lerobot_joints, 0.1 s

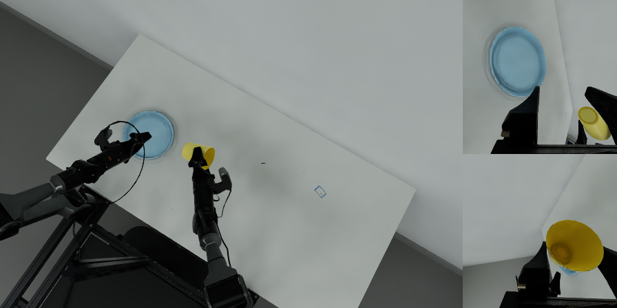R joints 53 97 -44 29 -31 61, 322 23 181, 75 56 -35, -19 -32 -93, 71. L joints -16 61 -16 -32 -4 -47, 273 231 132, 78 -19 -60, 51 -37 78, 85. Camera 129 -204 1347, 21 13 -97, 52 -86 0
{"right_j1.pos": 52.5, "right_j2.pos": 97.4, "right_j3.pos": -43.5, "right_j4.pos": 29.2, "right_j5.pos": -30.7, "right_j6.pos": 60.5, "right_grip.pos": 71, "left_j1.pos": -16.1, "left_j2.pos": 61.3, "left_j3.pos": -16.5, "left_j4.pos": -31.8, "left_j5.pos": -4.3, "left_j6.pos": -47.4, "left_grip.pos": 85}

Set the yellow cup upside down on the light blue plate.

{"right_j1.pos": 53.6, "right_j2.pos": 99.5, "right_j3.pos": -45.9, "right_j4.pos": 31.0, "right_j5.pos": -32.0, "right_j6.pos": 64.4, "right_grip.pos": 60, "left_j1.pos": -20.3, "left_j2.pos": 61.2, "left_j3.pos": -10.8, "left_j4.pos": -1.1, "left_j5.pos": -20.6, "left_j6.pos": -84.5, "left_grip.pos": 86}
